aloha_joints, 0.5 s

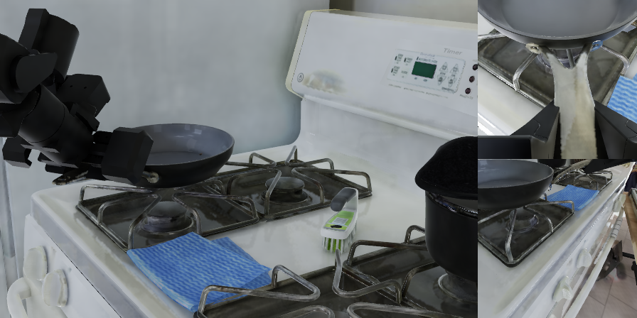R joints 41 90 53 -5 6 5, 334 273 117, 63 42 -66, 56 -83 0, 15. Camera 45 -503 387, 51 81 -30, 84 -54 0
[0.723, 1.565, 0.933, -0.086, 0.099, 0.087, 0.17]

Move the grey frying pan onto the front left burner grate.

[0.754, 1.517, 0.860, -0.058, 0.142, 0.124, 0.00]
